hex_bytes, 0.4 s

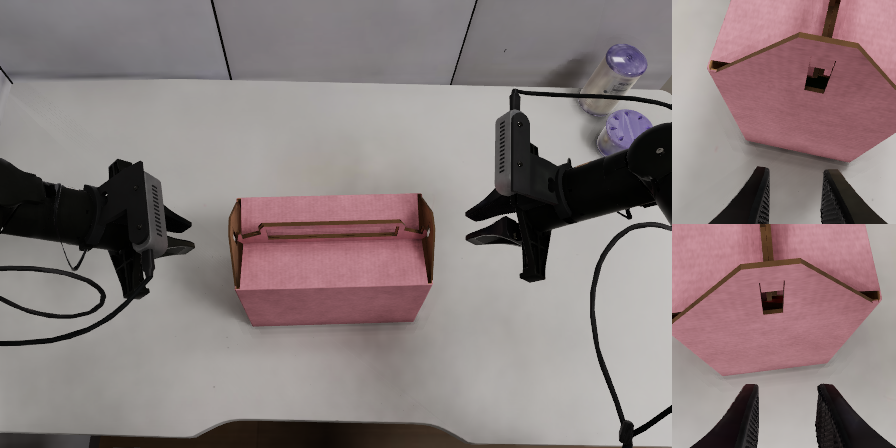R 178 654 287, -64 77 5, 7 -1 100, 24. L -179 654 272, 63 76 16, 25 -1 -97, 22. Camera 863, 1 91 40, 100 -1 0

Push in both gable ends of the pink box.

93D7D78FB8088137F2C2193585890C8187E37F4C6D
